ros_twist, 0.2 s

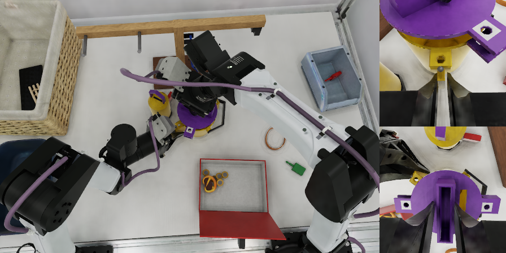R 362 -32 132, 19 46 -87, 92 -38 0, 23. L 326 17 39, 48 -85 -23, -87 -49 0, 8. Camera 68 -4 811, 33 -1 -94, -7 -100 -1

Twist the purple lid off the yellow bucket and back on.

right_twist: {linear: {x: -0.001, y: 0.004, z: 0.000}, angular: {x: 0.00, y: 0.00, z: 0.00}}
right_gripper: {position: 0.000}
left_twist: {linear: {x: 0.000, y: 0.000, z: 0.000}, angular: {x: 0.00, y: 0.00, z: 0.00}}
left_gripper: {position: 0.000}
